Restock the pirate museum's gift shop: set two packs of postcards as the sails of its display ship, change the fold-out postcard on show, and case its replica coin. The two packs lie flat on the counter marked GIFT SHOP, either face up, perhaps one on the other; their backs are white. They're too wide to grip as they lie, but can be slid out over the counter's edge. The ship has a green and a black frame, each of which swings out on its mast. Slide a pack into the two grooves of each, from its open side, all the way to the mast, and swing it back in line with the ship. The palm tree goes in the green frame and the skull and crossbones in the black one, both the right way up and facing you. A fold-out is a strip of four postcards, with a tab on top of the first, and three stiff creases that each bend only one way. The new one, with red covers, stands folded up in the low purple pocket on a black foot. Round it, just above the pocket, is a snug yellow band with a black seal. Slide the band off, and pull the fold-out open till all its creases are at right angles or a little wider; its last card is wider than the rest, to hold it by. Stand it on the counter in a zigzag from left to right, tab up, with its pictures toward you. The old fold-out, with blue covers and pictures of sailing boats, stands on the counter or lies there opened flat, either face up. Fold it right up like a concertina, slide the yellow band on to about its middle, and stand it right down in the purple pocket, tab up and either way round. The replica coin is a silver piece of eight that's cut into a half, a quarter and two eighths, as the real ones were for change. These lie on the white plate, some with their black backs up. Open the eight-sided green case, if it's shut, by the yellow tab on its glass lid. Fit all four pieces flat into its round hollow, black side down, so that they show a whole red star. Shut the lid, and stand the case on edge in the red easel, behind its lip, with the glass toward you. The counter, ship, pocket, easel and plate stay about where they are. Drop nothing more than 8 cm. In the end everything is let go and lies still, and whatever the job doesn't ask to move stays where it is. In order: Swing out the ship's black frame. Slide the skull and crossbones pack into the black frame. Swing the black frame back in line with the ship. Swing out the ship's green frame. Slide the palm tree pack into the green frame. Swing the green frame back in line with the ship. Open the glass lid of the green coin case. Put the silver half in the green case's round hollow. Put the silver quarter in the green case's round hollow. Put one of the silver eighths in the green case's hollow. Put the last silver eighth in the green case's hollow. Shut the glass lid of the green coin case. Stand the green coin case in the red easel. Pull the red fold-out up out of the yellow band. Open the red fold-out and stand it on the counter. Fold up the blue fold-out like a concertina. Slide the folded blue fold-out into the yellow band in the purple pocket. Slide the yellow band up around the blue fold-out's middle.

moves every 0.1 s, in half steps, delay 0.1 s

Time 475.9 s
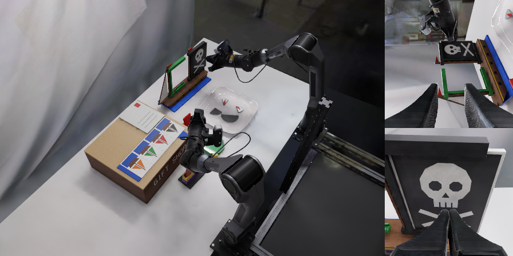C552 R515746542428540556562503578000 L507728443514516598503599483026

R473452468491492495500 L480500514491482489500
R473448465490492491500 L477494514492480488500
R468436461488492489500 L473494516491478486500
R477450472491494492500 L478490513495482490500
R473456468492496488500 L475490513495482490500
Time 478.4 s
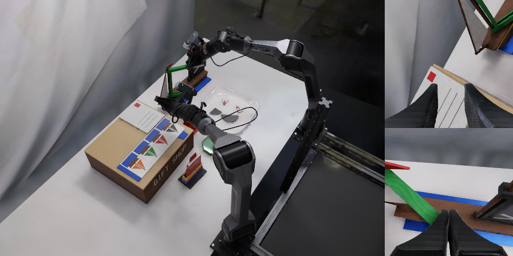C552 R493733517445576535554500584000 L471733463452552571578562507026

R502512435 L453494522507458477505
R500512452 L457500521509458475500
R501506466 L460502521507458474500
R500502482 L463506520507458474500
R503500494 L464508519509458475500
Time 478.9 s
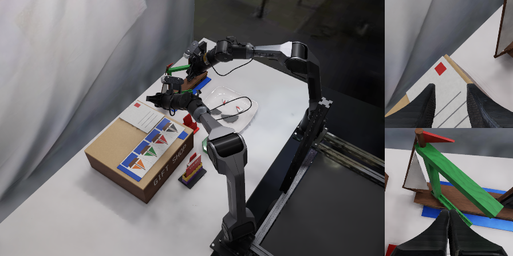C552 R493734505445577534553500585000 L462735467443559557582547534031

R507472504 L467512519509458475500
R510446509 L468514517510462477500
R509446511 L479508511506472484500
R507464507 L481510510508472483500
R507488504 L478514513509468481500
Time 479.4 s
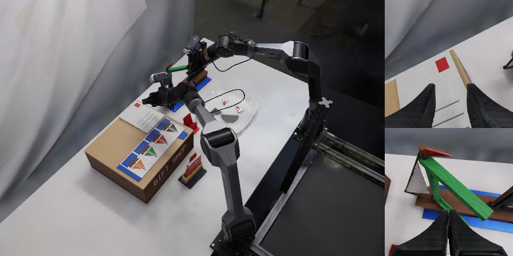C552 R493728506445576535553500585000 L456740471439566544576532557031

R504500501 L477520514509464478500
R504500501 L479522508507466480500
R504500501 L483520504506472484500
L486514501506478487505
L486508501507482490505
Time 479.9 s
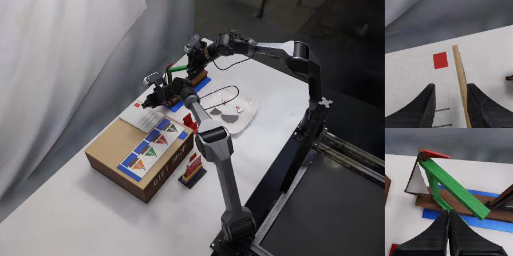C552 R494727506445576535553500585000 L453746474440573534565519574032

L486504501505484491500
L487502499504486493500
L487504499504486493500
L486504498504486493500
L486498495503490497500
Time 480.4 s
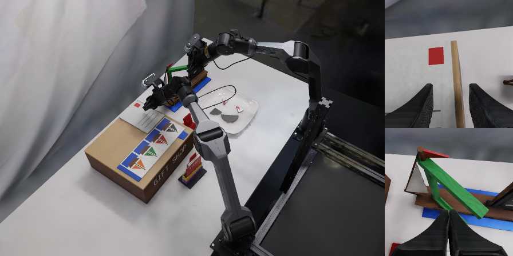C552 R494727506446577534554500584000 L452750475443576531559512580035

L487492494503494500500
L488488492
L490486493
L488486495
L488482495
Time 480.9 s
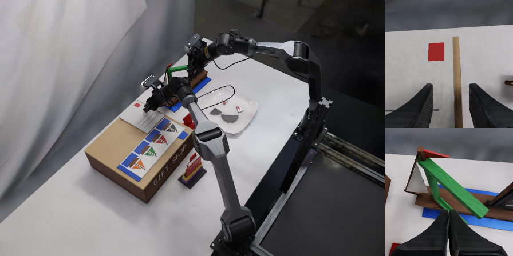C552 R494727506446577534554500584000 L452752475444577529556510582035

L490482496
L493484499
L496488502
L497492503
L499494501
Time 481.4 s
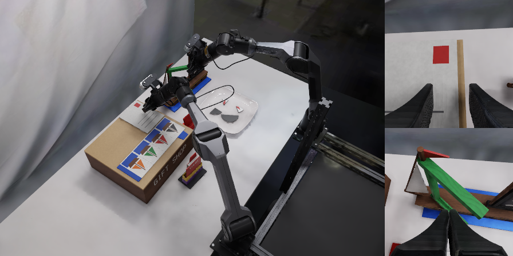C552 R494727506446577534554500584000 L451751474443577529556510583035

L499494501
L499496501
hold
hold
R497496521483498501500 L493514499499500501500
R497492543468494503500 L487528496
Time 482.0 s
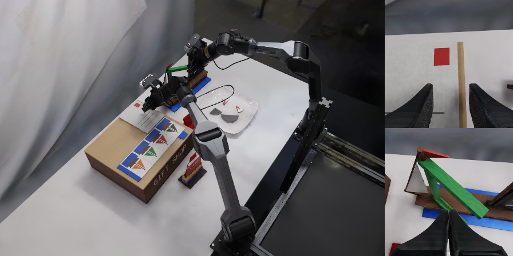C552 R494726506446577534554501584000 L451750474442576529556510583035

R496496553459488507500 L488528495
R496504550455484508500 L493524493
R492512542457478512500 L498518496
R491516537460474515500 L500520497
R489538530464476511500 L500528497
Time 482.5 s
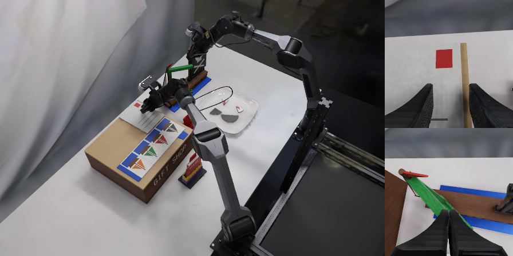C552 R493725518439579507546528584000 L449752474442576530556511582035

R486556525466480505500 L501536499
R488560508476488497500 L501530499
R490554496484492494500 L500524497
R500532473491496495500 L500520494
R507514453 L498520493
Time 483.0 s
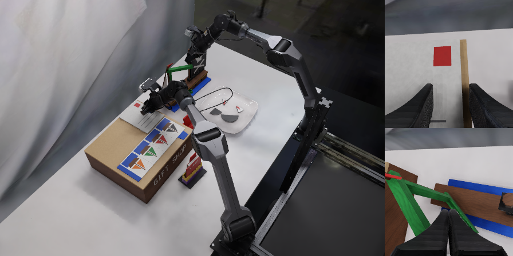C552 R492735523438577487538544581000 L449755474441575530556511582035

R510506434 L494518486
R507496423 L490512481
R498492421 L486512474
R493492424 L483512471
R490492443 L478512464
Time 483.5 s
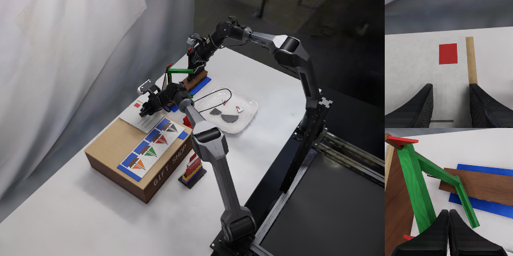C552 R495737512440578486539544581000 L448756472442575530557511582035

R492492458 L474514458
R494494476 L469514454
R496496486 L469512451
R501468493 L472514453
R504438498 L475514456
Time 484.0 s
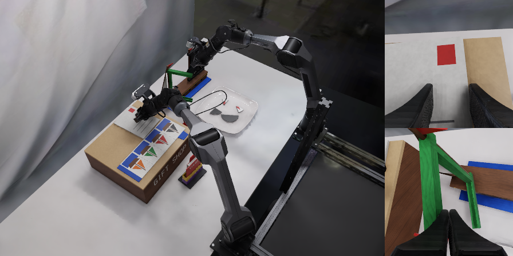C552 R494736507439578486538545581000 L443755465442575531556510583035

R504430498 L480514466
R505454497 L481514464
R507482498 L479514460
R507498501 L476516455
R504500501 L473516452494498497500
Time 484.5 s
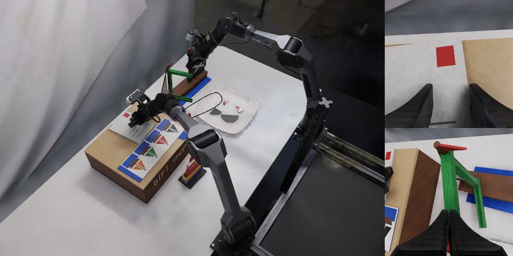C552 R493727506438577485537546581000 L438755459441575531556510582036

R503498503 L473516452
R504498501 L475516453
L476518452
L476520452
L479520454
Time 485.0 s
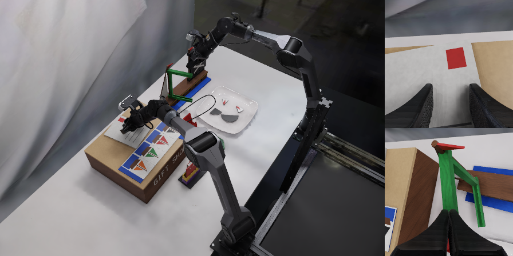C552 R494727506438577485538545581000 L432755451440574530555512583036

L481520456
L482520457
L481520459
L490520469
L491520474
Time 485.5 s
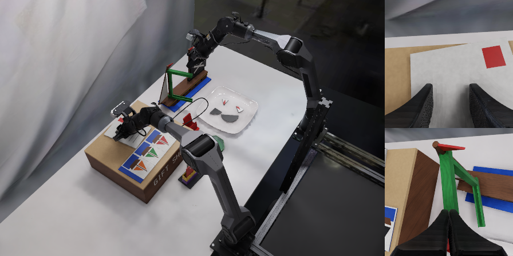C552 R494727506438577486538545581000 L426755443440574529555512583036

L493520475
L493520472
L496520478
L497520479
L498520482
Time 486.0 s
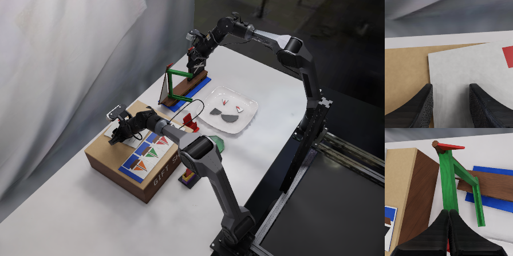C552 R494727506438577486538545581000 L423755439440574529555512582036

L499520480
L497520479
L497520479
L501520484
L504520490
